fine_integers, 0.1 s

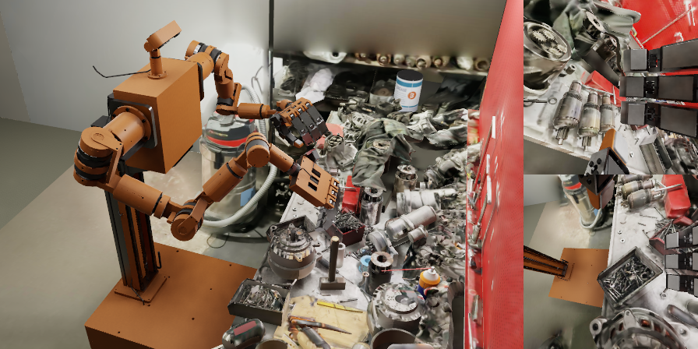R 525 -31 205, -75 33 -57, -37 51 78, 106, tips -130 -35 145, -213 -154 118, -192 -187 114, -165 -213 101. L 449 310 172, 43 1 -90, 90 -12 43, 22, tips -133 67 122, -119 91 119, -95 117 119, -72 141 108. Camera 915 -1471 1281, -28 78 -56, 94 34 0
52542,-3108,20500,9417,-21376,-8964,10611,-13020,-3523,14451,-21322,-15371,11766,-19206,-18657,11383,-16518,-21258,10110,44901,31042,17179,21080,18647,4908,2195,-13322,6696,12198,-11853,9083,11851,-9495,11707,11922,-7172,14143,10835

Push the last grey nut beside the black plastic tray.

52852,-4585,19229,9012,-21503,-9159,11392,-12975,-3324,14562,-22227,-15936,11201,-20101,-19258,10784,-17350,-21861,9529,44898,31037,17178,21067,18638,4934,2137,-13327,6706,12195,-11810,9036,11812,-9499,11712,11928,-7168,14139,10838
